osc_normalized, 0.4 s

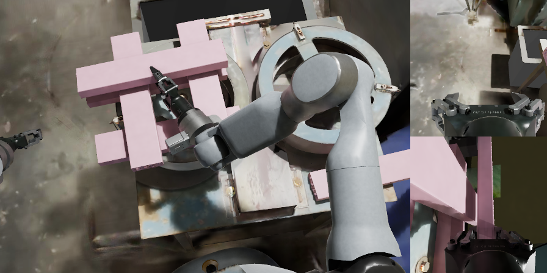R 640 -12 218, 94 26 -22, 22 0 97, 31. L 610 374 170, 56 -10 -82, -12 -99 4, 101. Camera 98 28 1255, 30 -10 -95, -33 -94 0

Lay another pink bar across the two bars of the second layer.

[0.001, -0.004, -0.047, -0.001, -0.002, 0.000, 1.00, 0.000, 0.000, 0.000, 0.000, 0.000, 0.000, -0.99]
